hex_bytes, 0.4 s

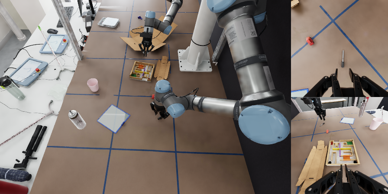R -6 927 1066, -13 81 -57, -97 0 23, 12. L 83 966 524, 1 100 0, 73 0 -68, 43. Camera 1020, 0 82 57, 100 1 0

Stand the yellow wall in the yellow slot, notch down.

7BC7FB87F80080080067080080080080080080081C
